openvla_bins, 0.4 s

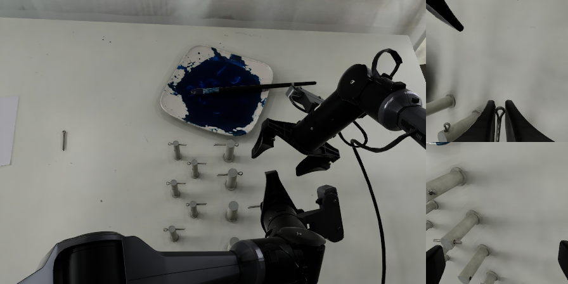R 132 35 702, -46 54 70, 88 36 31, 99. L 117 122 673, 3 -12 99, 19 97 11, 7. Camera 716, 2 -49 -87

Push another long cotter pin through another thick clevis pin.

128 128 128 128 128 128 255 121 129 128 128 128 128 6
